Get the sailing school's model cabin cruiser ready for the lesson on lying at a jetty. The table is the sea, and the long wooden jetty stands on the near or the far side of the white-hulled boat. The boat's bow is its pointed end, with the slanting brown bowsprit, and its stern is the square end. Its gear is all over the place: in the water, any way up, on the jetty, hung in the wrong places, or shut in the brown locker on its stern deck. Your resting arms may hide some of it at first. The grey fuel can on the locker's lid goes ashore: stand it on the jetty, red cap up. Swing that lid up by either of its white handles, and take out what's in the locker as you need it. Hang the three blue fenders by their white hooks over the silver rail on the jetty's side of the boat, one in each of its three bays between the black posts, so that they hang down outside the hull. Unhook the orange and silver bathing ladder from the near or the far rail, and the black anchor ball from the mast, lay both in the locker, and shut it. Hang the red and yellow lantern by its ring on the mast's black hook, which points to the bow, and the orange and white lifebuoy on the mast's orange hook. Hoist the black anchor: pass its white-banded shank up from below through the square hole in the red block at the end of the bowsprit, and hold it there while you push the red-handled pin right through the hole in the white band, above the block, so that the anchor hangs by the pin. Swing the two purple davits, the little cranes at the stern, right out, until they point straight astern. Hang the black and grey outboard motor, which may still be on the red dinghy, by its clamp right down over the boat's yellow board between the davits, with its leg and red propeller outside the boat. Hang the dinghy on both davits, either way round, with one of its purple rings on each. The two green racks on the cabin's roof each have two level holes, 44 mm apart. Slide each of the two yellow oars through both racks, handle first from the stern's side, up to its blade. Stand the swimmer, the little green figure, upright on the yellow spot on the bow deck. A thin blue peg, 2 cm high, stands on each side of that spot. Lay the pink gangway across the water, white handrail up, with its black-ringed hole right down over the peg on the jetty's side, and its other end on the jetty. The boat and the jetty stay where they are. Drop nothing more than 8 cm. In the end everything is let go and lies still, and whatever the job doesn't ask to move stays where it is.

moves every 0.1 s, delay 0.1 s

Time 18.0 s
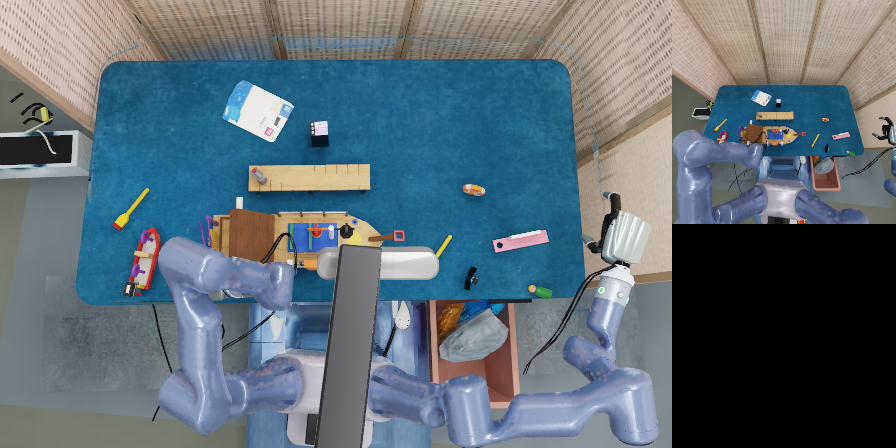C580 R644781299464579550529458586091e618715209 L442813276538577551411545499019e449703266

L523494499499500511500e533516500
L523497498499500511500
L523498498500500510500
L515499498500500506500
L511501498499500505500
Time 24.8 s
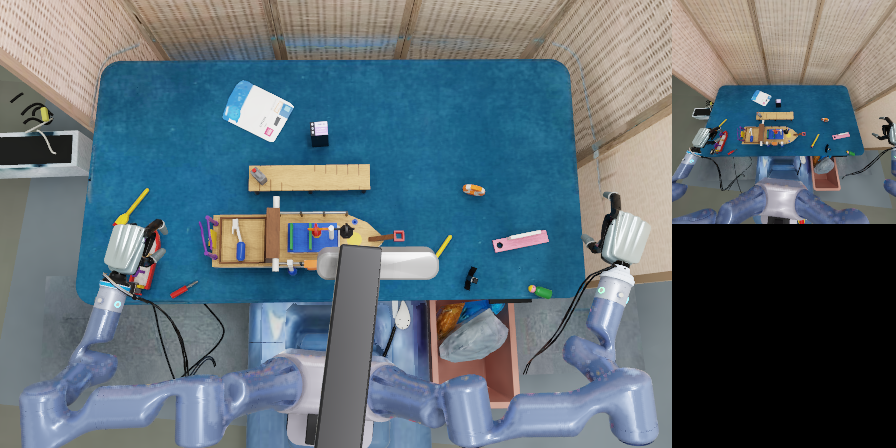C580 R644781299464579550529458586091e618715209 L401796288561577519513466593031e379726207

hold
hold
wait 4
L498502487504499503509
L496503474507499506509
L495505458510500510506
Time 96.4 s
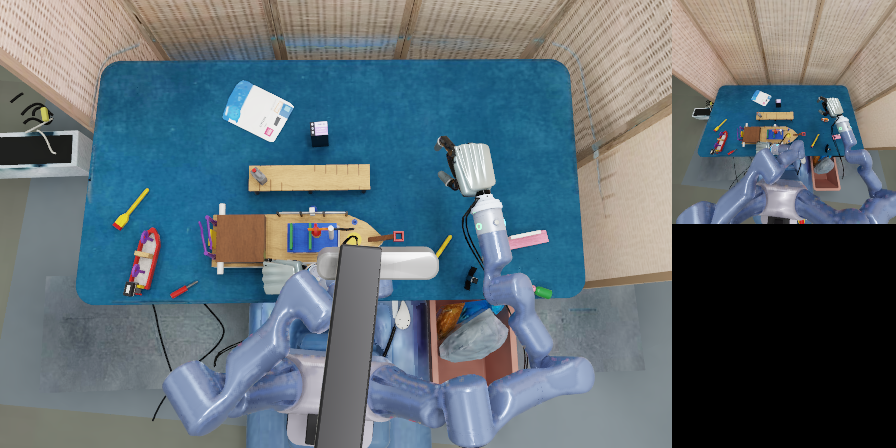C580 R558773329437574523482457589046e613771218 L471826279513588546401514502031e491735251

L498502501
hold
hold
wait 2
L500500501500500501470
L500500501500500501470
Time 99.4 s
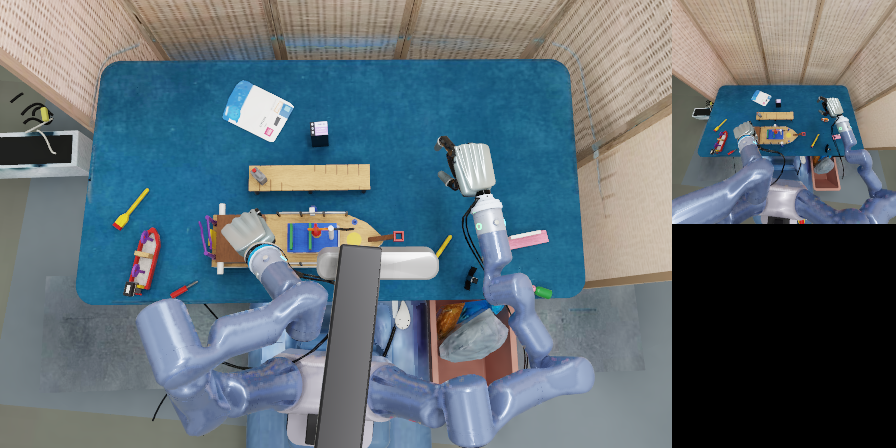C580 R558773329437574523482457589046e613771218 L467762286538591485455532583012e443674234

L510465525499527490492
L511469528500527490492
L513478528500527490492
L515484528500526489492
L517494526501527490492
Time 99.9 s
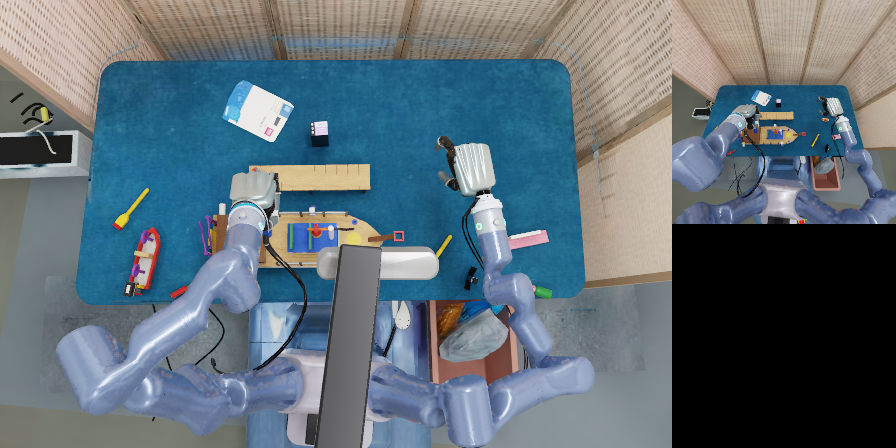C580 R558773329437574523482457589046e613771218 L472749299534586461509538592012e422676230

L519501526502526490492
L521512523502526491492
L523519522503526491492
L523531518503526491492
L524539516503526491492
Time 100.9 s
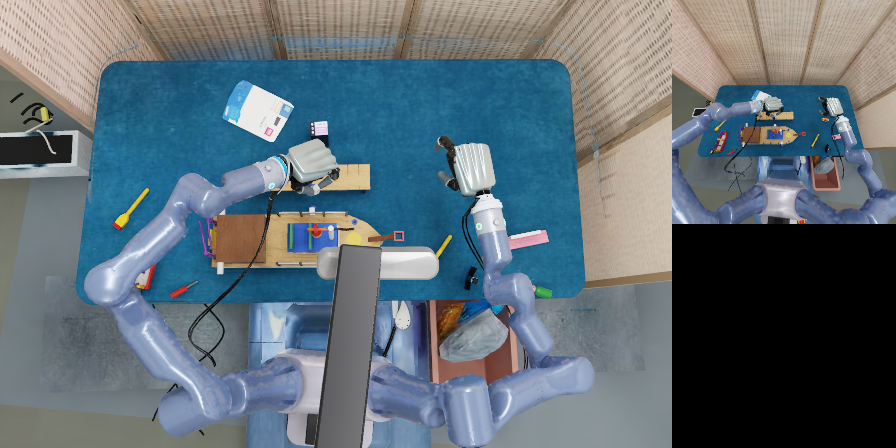C580 R558773329437574523482457589046e613771218 L491782316504591458588517544012e409719261

L517552495502517498492
L515540494501513499492
L511529494500508499492
L506513498501504499492
L503504498
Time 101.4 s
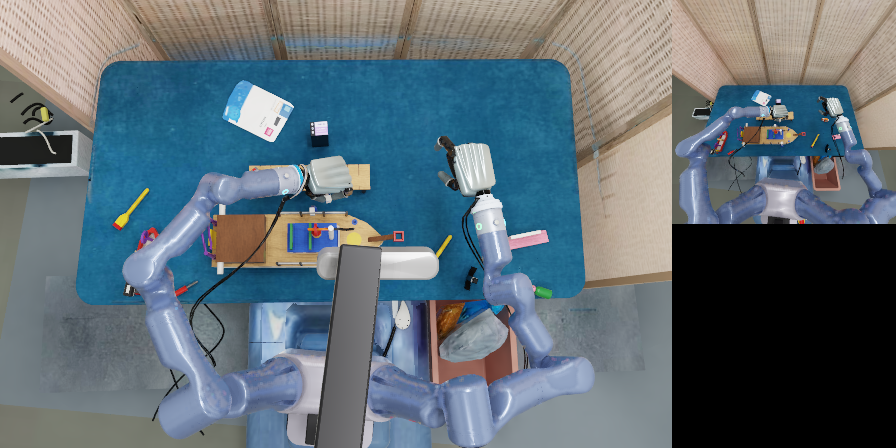C580 R558773329437574523482457589046e613771218 L496800315497592461595515526012e414740266

hold
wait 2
L502509500500502500492
L504519499501505499492
L507522497501506499492
L507518496500505499492
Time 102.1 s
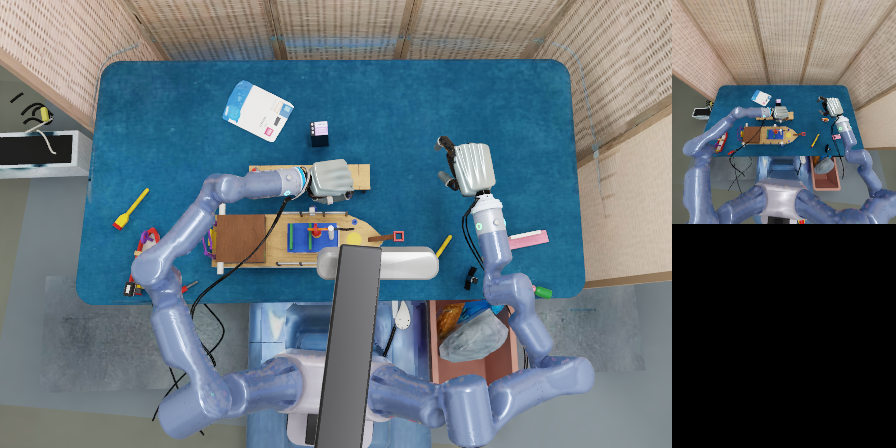C580 R558773329437574523482457589046e613771218 L498807315495593464597514521012e416745267

L506514497500504499492
L505511497500503499492
L504507498
L504506499500502499492
L504506499
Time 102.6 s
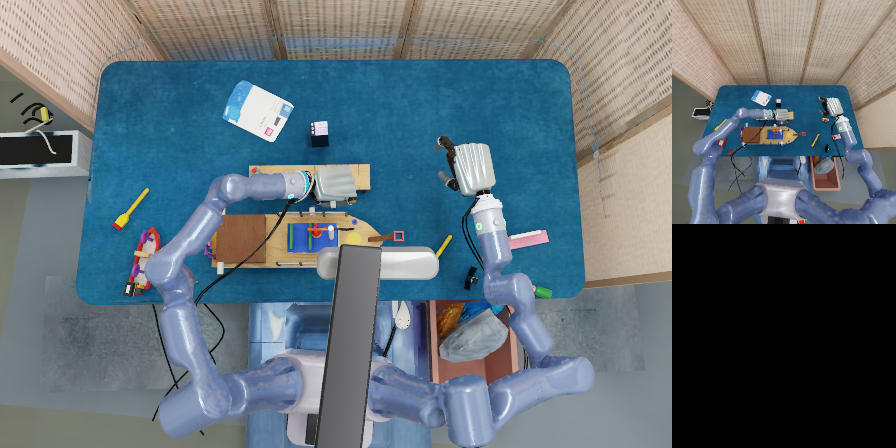C580 R558773329437574523482457589046e613771218 L499813315494593465598513516012e420750267

L504506497500502500492
L503505498501503500492
L503506499
L503503499
L502500499
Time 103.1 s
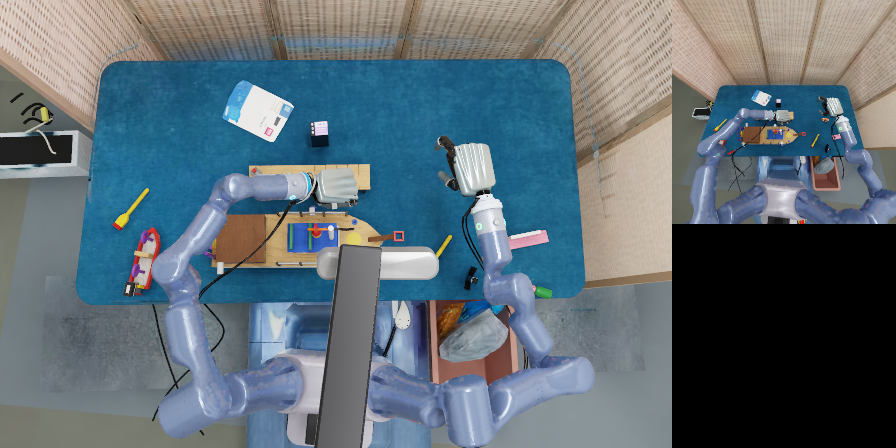C580 R558773329437574523482457589046e613771218 L500816314493594466598512514012e422752267

hold
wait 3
L501502499
L501505498
L501507497
L499508498
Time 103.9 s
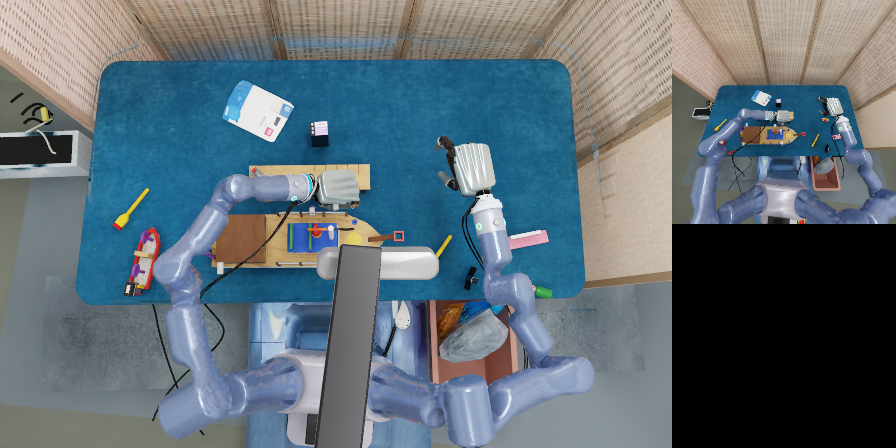C580 R558773329437574523482457589046e613771218 L500816314493594466598512513012e423753267

L499508498
L499508498
L499508498
L499508498
L499508499
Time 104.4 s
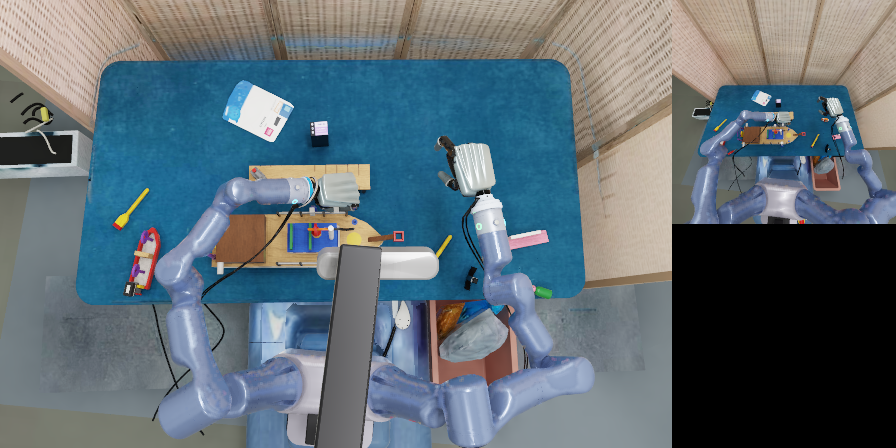C580 R558773329437574523482457589046e613771218 L501820312493594466598512513012e423756266

L498509500499500500492
L498509500498500500492
L501506499
L502505499497501499492
L501506500496501500492
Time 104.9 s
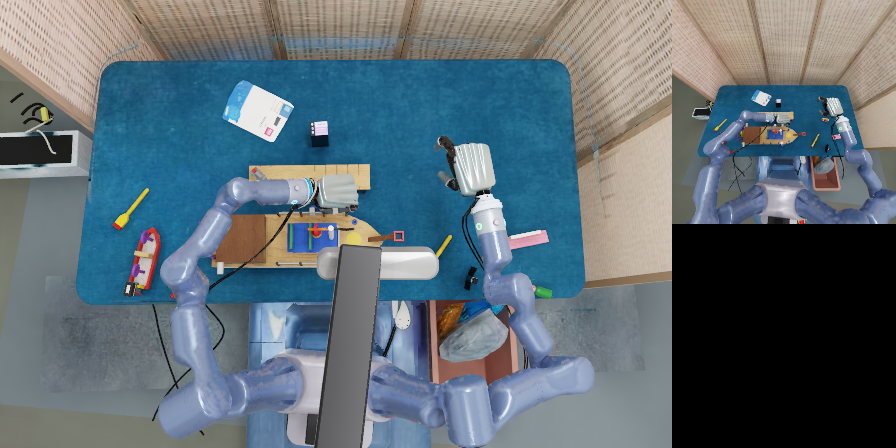C580 R558773329437574523482457589046e613771218 L500824312494593463599512512012e426757267

L500506501497500500492
L501505501497500499492
L500504501497499500492
L501503501497499500492
L501502501
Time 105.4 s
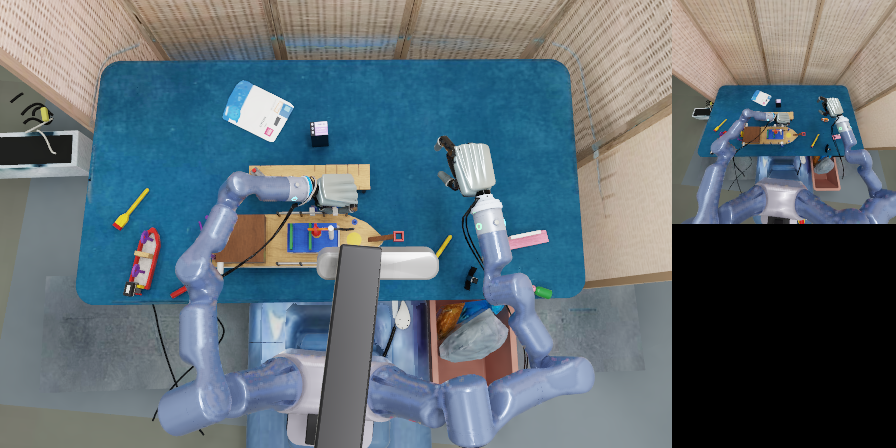C580 R558773329437574523482457589046e613771218 L500826313494590458599512512012e432758268

hold
hold
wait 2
R495502492504494501495 L500500500500500500524
R489504484508488502495 L500500500500500500524
R483507474514483502500 L500500500500500500515
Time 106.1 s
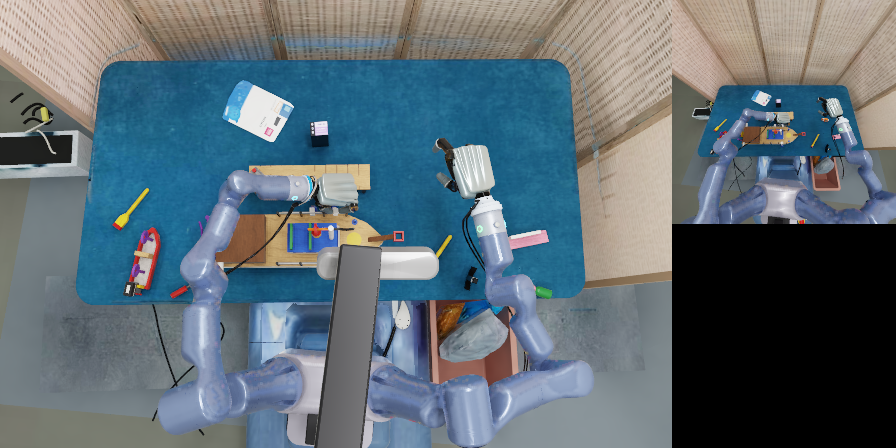C580 R557774327435573522477454586046e612773215 L500827313494590457599512512020e434758268

R478505467519480503500 L500500500500500500505
R473502459522480502500
R470498455524482500500
R469496453525486498500 L501489496
R469496453526489496500 L503477492
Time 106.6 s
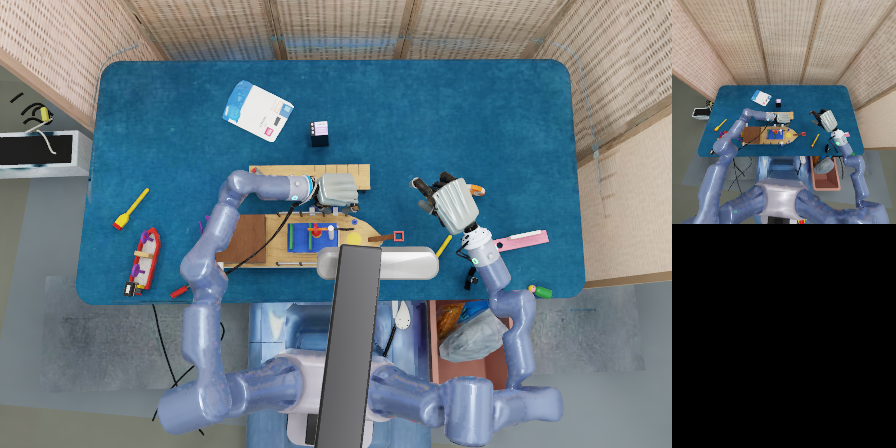C580 R543775306427563527454426548046e600788199 L501825312494590456599512512027e432757268

R467498453525493493500 L501475493
R466501454525496490500 L499479495
R466509457524499486500 L498489497
R466516460523501484500e487501478 L497498500
R467527466520502481500e494498481 L497502500
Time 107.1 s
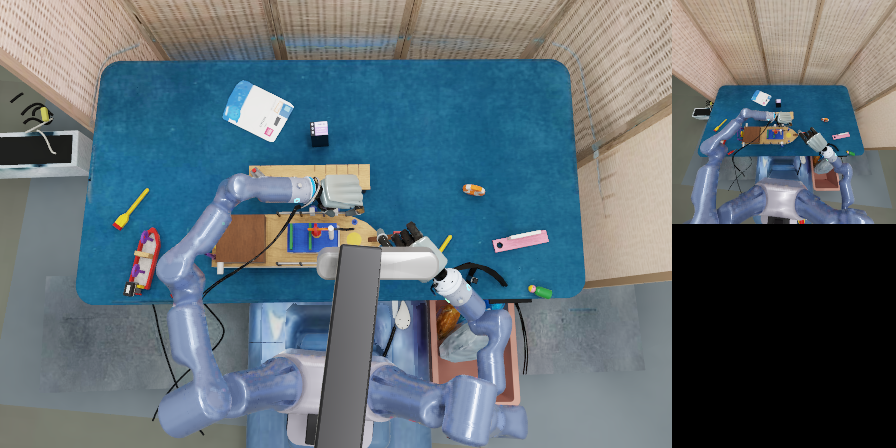C580 R526778284441560554434426510046e586795188 L502816309494590457599512512027e424753268

R468534470517502480500
R471541478516503479500
R473545482514503480500
R476549487511503480500e499499496
R477550490510502481500e504499501
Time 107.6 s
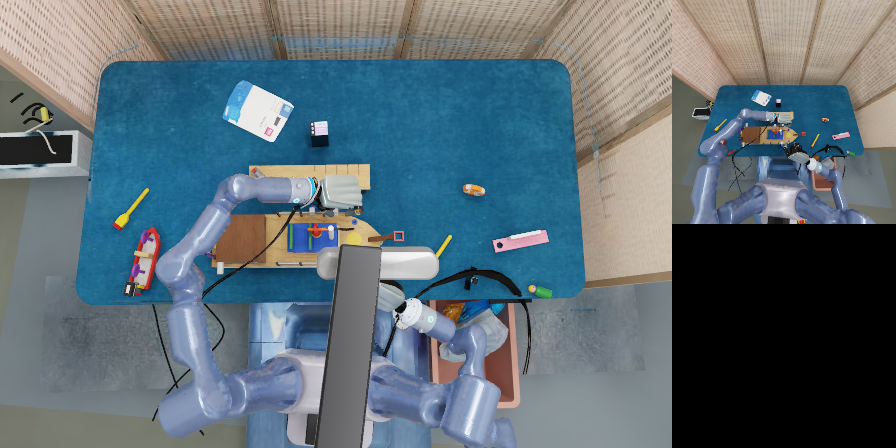C580 R512799273468558575411455497046e581796182 L502816309494590457599512512027e424753267

R479552494507502482500
R480550496506502483500
R484546498505502485500e497504508
R486543499505501487500e501504512
R487541500503500488500
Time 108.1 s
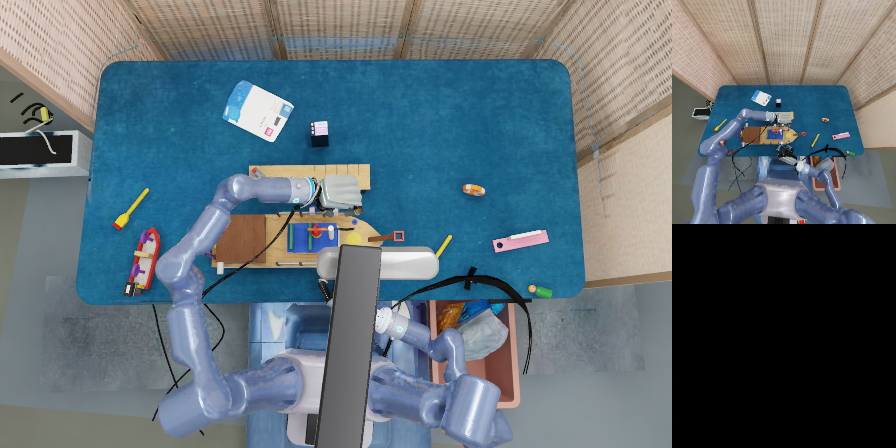C580 R504822272487554583402482496046e579797184 L502816309494590457599512512028e424753267

R488538501503501489500
R490531501503501491500
R491526500502500493500e502503513
R495513501501500497500e505501510
R499504500
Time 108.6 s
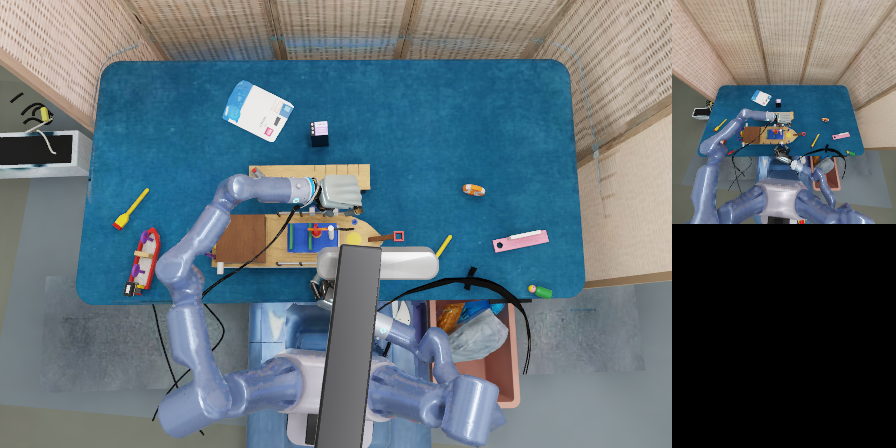C580 R499838272497551586400499497046e577799189 L502816309494590457599512512028e424753267

hold
hold
hold
R500506501
R500512502
R500513503
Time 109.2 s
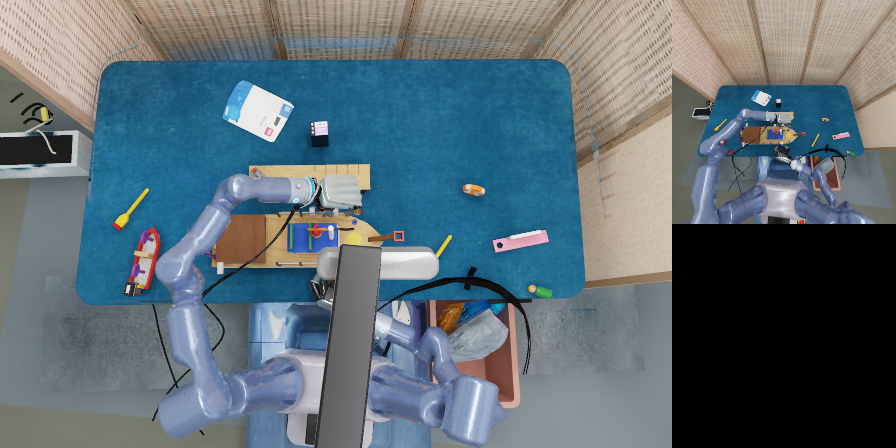C580 R500841273498550586400500497046e578799192 L502816309494590457599512512028e424753267

R499511503500499500500
R498506502
R498505501
R499507502
R500508502
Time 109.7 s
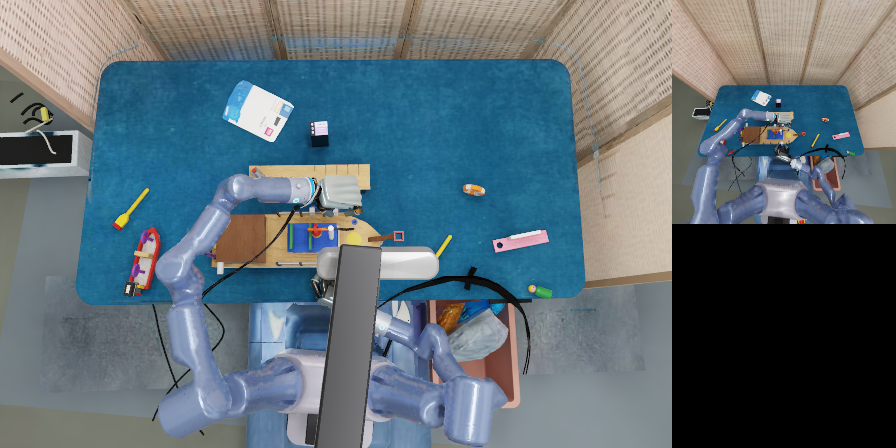C580 R500846274497550587400500497046e579800198 L502816309494590457599512512028e424753267

R499503501
R499503501
R499505501
R499507501
R499505501
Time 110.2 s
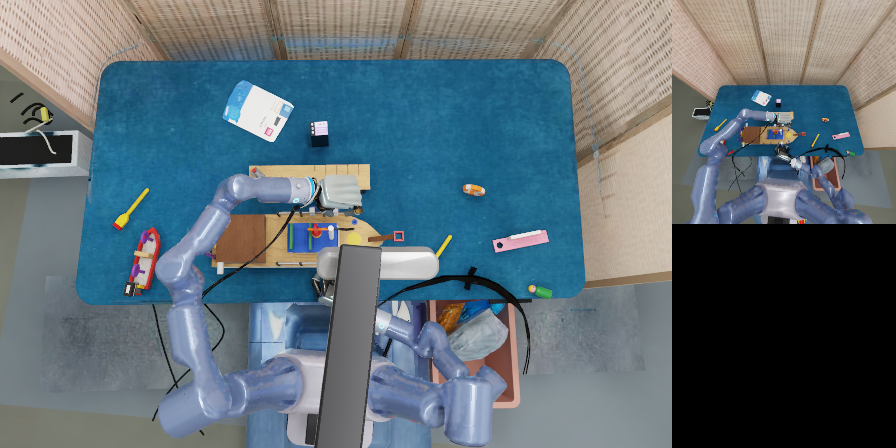C580 R500849274497550587400500497046e580800203 L502816309494590457599512512028e424753267

R499502501
hold
hold
hold
R500500501500500500460
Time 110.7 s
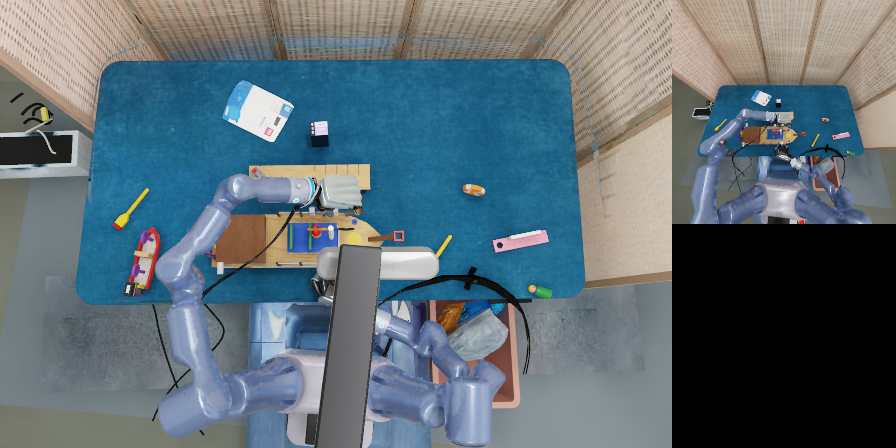C580 R500849274497550586400499496046e580800205 L502816309494590457599512512028e423753267

R500500501500500500460
R500500500500500500484
R500500500500500500484
R500500501500500500484
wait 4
R500489499 L503488501502501496500
R500477498 L506477503504502493500
R502470492500498498490 L509463502506503488500
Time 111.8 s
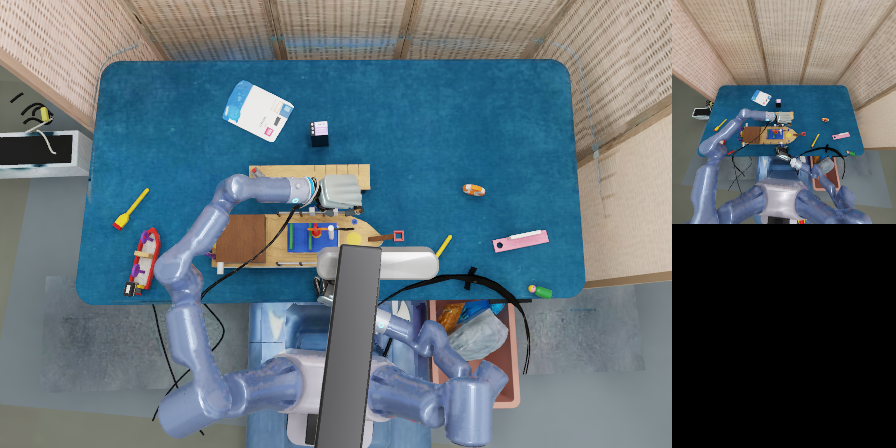C580 R499844275496550587400499496020e585797205 L503812310498592460599507511028e422754266

R504471487500497496490 L511456500507504484500
R508473487500491490490 L509453493509506480500
R511475489499486486490e551462528 L507454487510507478500
R515477493500483482490 L503464476509507478500
R516479494500481482490 L501472470509507479500
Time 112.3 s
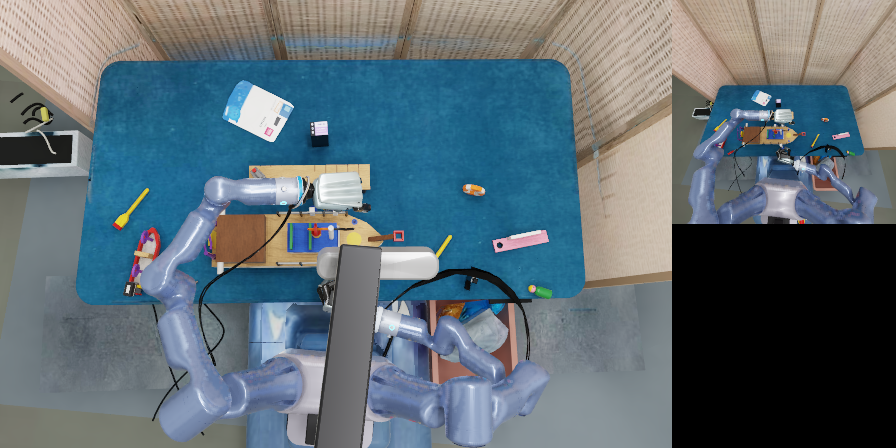C580 R502830269490552585403513480020e602784209 L507791306523594475597476500028e416759261

R520482498501479481490 L499482463508508480500
R522485501501478480490 L498486459507508480500
R524487504502477480490 L498493454507507482500
R524490505502476480490 L498495452507506484500
R525493508502476480490 L500498452506506486500
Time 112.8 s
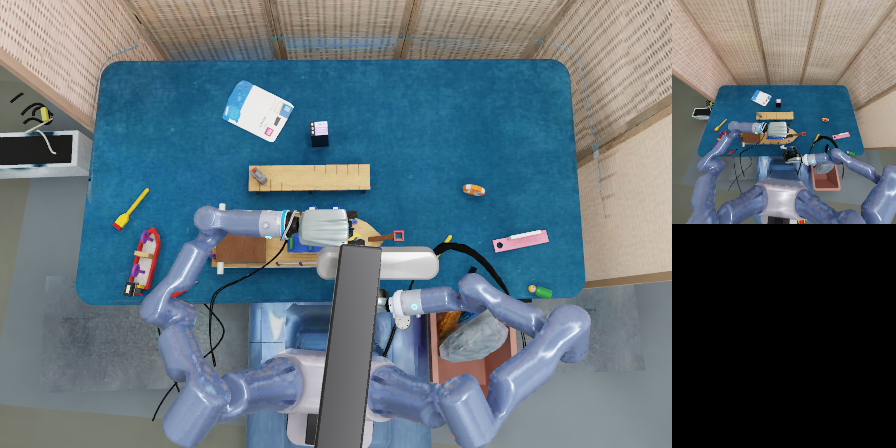C580 R515822270477559577431546444020e610748239 L506784284553584486581445479028e411775246

R524493509501476481490e475456531 L502500453505506487500
R524491509501477480490e471464526 L502501463504505491500e497510480
R523489509501476480490 L502500473503503494500e494503488
R521483508500476480490 L501499487500501497500
R519478507499477480490 L500500496
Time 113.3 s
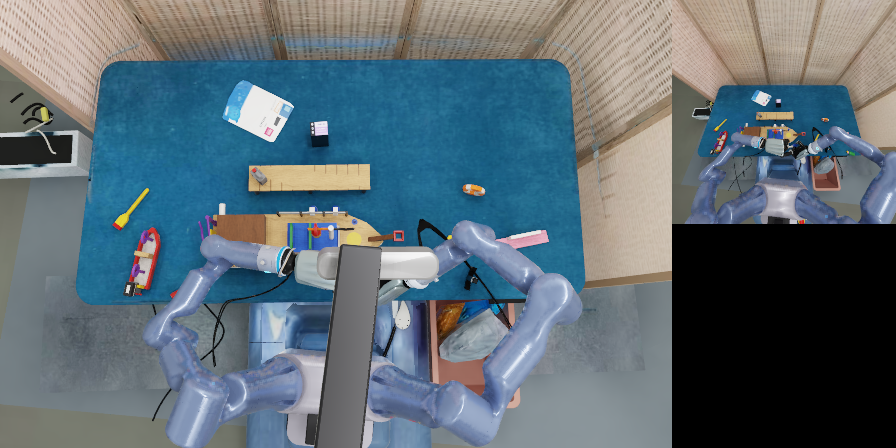C580 R526818275471567568474563427020e596728254 L507784268563577487571437470028e410781236

R514469504498478481490
R512463502497479480490 Le496494505
R507467499497483485490 Le495493506
R503473498498488490490
R503487497499494494490
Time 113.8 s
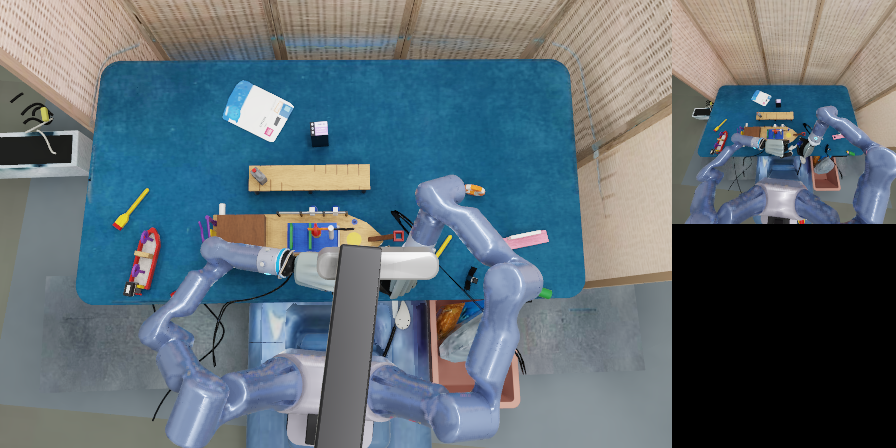C580 R532802278472578556519562424020e576717261 L507784267564576487571436470028e409780236

R502497498
R502501499
hold
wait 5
L505505500500501501500
L509509499499501503500
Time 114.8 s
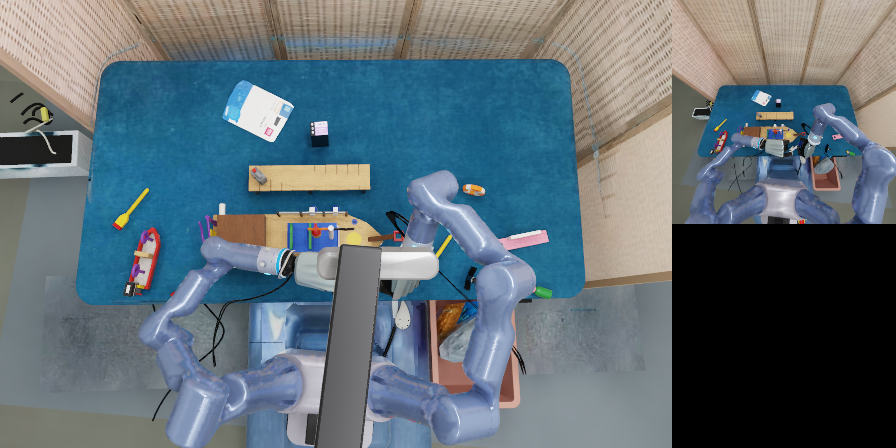C580 R532800278473579555524561424020e573716261 L508785267563576487571436470028e409780237

L507507498
L506506498
L507507498500500501500e500497505
L507508498e499495506
L504505499
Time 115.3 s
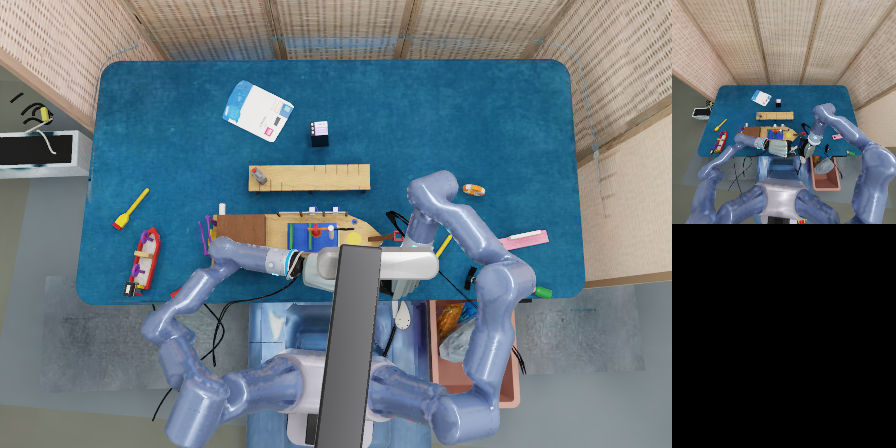C580 R532800278473579555524561424020e573716261 L511788266561578486573438470028e410780238

L503505499
L504505499
L505505499
L504506499e501498505
L503504499e499496505
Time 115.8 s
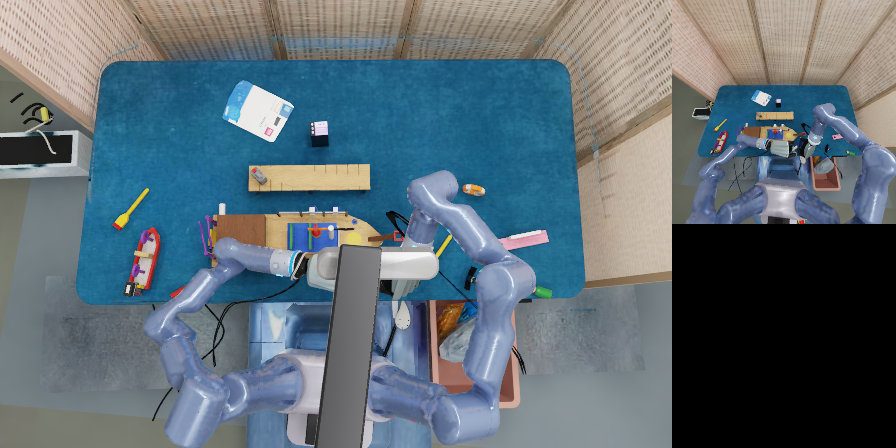C580 R532800278473579555524561424020e573716261 L513791266561578487573438470028e411780239

L501502499
hold
hold
hold
L500500500500500501470
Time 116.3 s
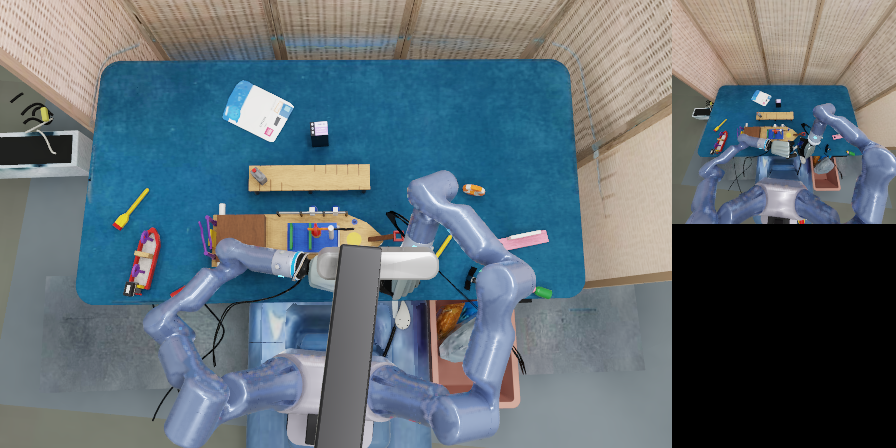C580 R532800278473579555524561424020e573716261 L514791266561578486573438470028e411779240

L500500500500500501470
L500499499500500500492
L500499499500500500492
L500499499500501500492
hold
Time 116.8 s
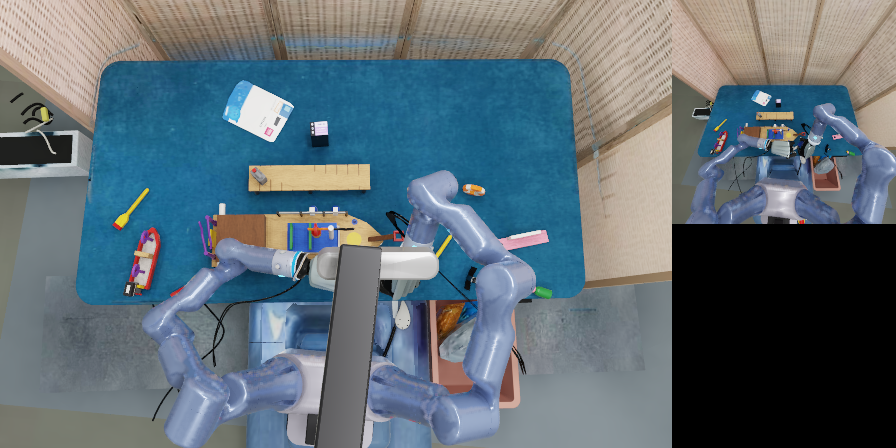C580 R532800277473579555524561424021e573716261 L514792266560579486574439470012e410779241

hold
hold
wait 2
R501500500500500500527
R501500500500500500527
R501500500500500500517
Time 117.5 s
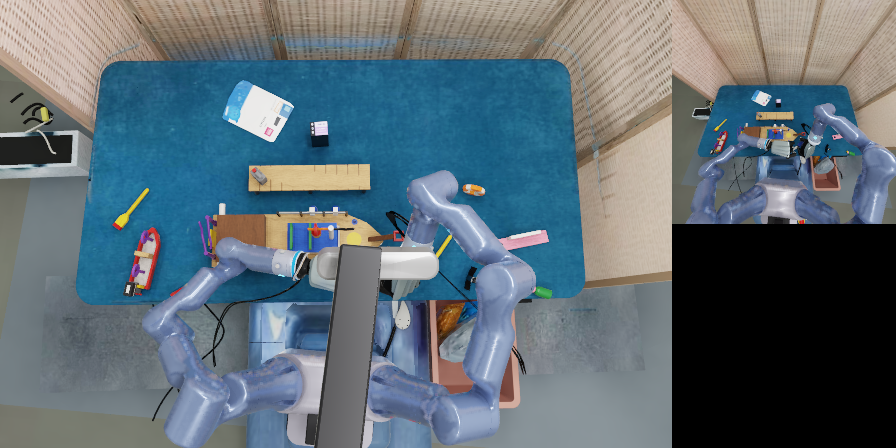C580 R533800278473579555524561424029e573716261 L514792266560579486573439470012e410779241

R500500500500500500505
hold
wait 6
R503490493
R506480486
R507476484498505504500
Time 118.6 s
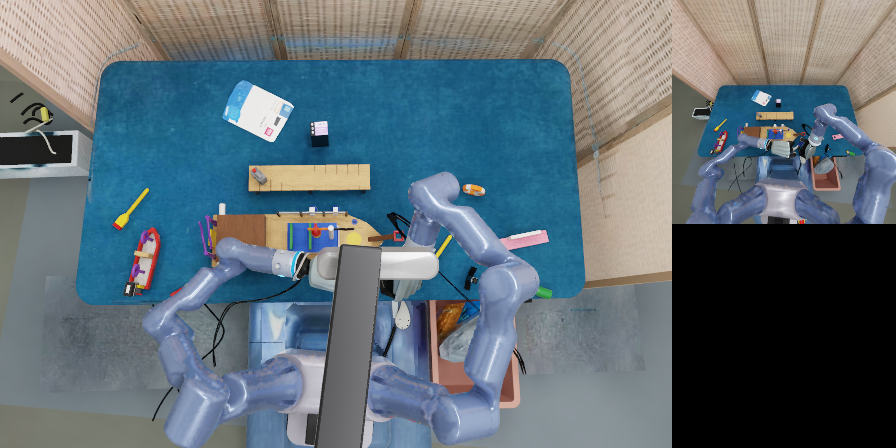C580 R534796275473579555524561424037e577714259 L514792266560579486573439470012e410779241

R508477485496509508500
R508485490493516512500
R506491494491521515500
R509494496491523516500 Le496495504
R511493497491524516500 Le496494505
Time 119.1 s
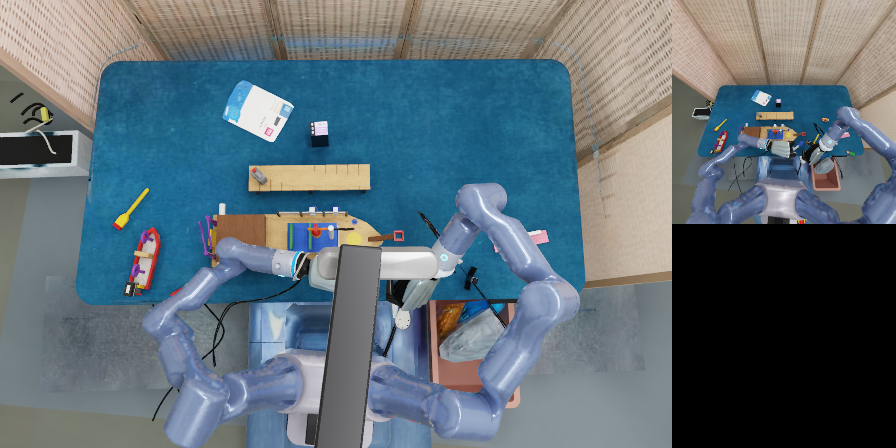C580 R538790270472580553493553416037e590711251 L514791266560579486573439470012e410778241

R515494496490525516500 L495490504499499501492
R517494496491525517500 L491479509499499502492
R521494496491525516500 L485467517499498503492
R523493496491526516500 L483460522499497505492
R526494496491526516500e529515463 L480457525498496504492
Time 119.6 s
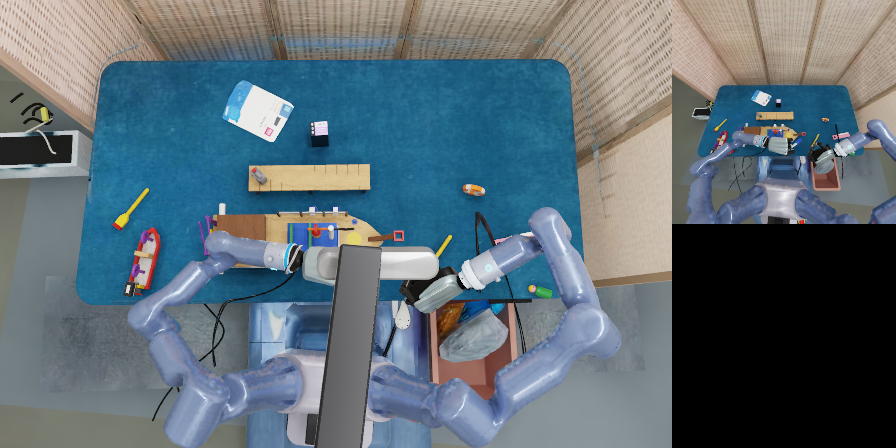C580 R546786268472581552444530423037e608717238 L510781270558580485576441473012e404771244

R528495495491526516500e526516462 L479459527498495504492
R530493495492525516500 L477463530496493503492
R531493495492525516500 L476464532494492502492
R534494495492526516500 L473473536490489501492
R535494495491526516500 L470480540487486500492
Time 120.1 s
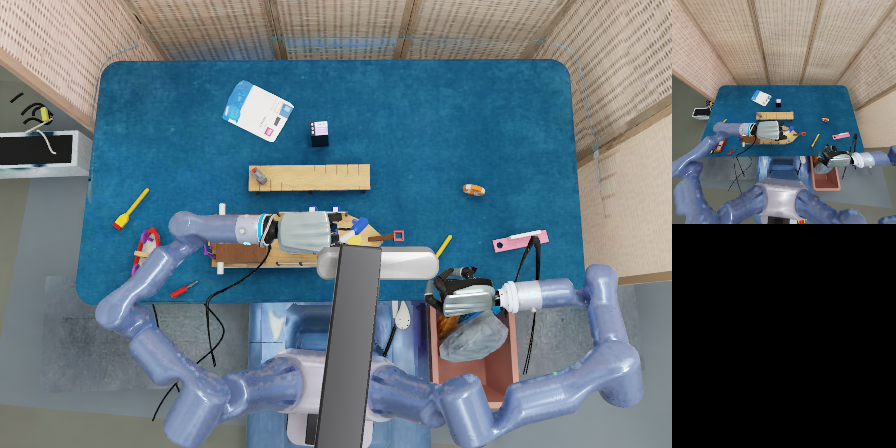C580 R561783266473581553410499456037e619723220 L498761285556581483581442487012e395756246

R537494495492526516500 L469497540483482500492
R538494495493526517500 L470509540481479499492
R539494495493526517500 L473524534480478498492
R539493496493525516500 L477531529481478498492
R541493496493525516500e499510463 L480539522480478499492
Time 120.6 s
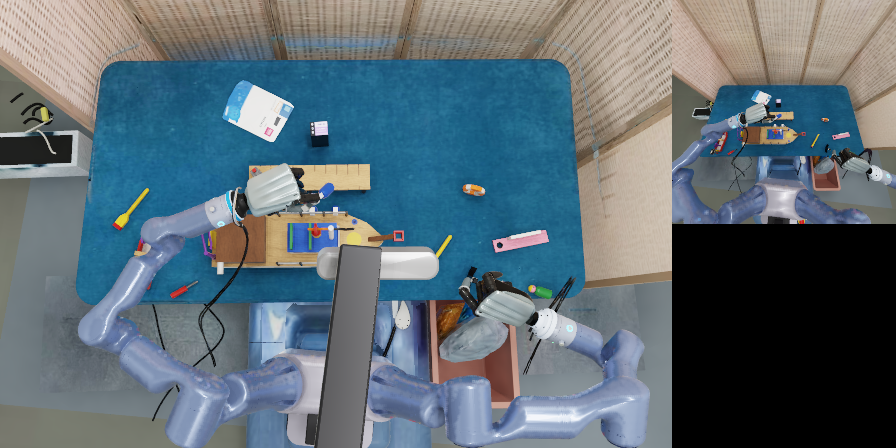C580 R583780264474581553406465507037e622729201 L483765305565573479574444537012e390756237

R542493496493526516500e497508462 L482543519480478499492
R543493497494527515500 L483548516481477499492e503529470
R543493497494526516500 L484549513483476499492e508533469
R544494497493526516500 L485550510485475501492
R544494497493526516500 L487550506484475501492
